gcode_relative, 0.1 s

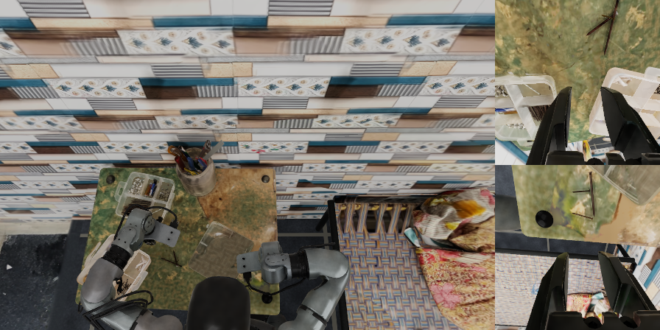R 197 -93 116, -4 -1 -100, 99 10 -4, 29. L 274 253 111, -2 1 -100, -96 27 2, 29. Camera 29 -46 1142, 44 3 -90, 4 -100 -1

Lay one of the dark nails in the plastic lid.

T1 G91 G1 X-1.4 Y0.1 Z-2.3 A0.0 B0.4 C0.2 S27.9
T2 G91 G1 X-0.1 Y0.4 Z0.0 A0.0 B0.0 C0.0 S27.6
